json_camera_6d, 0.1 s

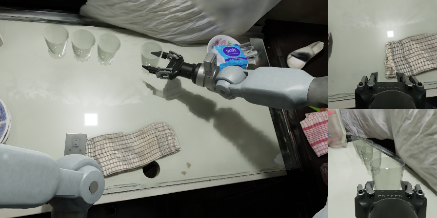R -53 -171 938, -89 -31 33, 44 -77 47, 65. L -246 162 736, -31 12 94, 95 9 30, 46. Camera 868, 32 -33 -89
{"right": {"position": [-0.053, -0.171, 0.938], "rotation": [-0.107, -0.563, -0.820, 0.436, -0.767, 0.470], "gripper": 0.065}, "left": {"position": [-0.246, 0.162, 0.736], "rotation": [0.050, -0.989, 0.139, 0.949, 0.090, 0.302], "gripper": 0.046}}

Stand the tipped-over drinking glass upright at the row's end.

{"right": {"position": [-0.063, -0.181, 0.937], "rotation": [-0.037, -0.532, -0.846, 0.444, -0.767, 0.463], "gripper": 0.023}, "left": {"position": [-0.247, 0.162, 0.736], "rotation": [0.049, -0.989, 0.138, 0.949, 0.089, 0.303], "gripper": 0.045}}
